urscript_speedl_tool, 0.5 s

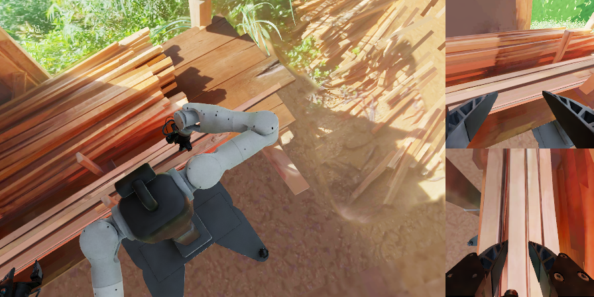R -203 1411 493, -27 94 -19, -56 0 83, 31. L -748 1293 -36, -25 58 77, 95 1 30, 80. Camera 1563, 0 95 32, 100 0 0

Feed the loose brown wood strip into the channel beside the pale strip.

speedl(in_tool([0.215, 0.005, 0.075, -0.01, 0.12, 0.01]), a=5) # right
rq_move(255) # right
speedl(in_tool([0.000, 0.000, 0.000, 0.00, 0.00, 0.00]), a=5) # left
rq_move(0) # left
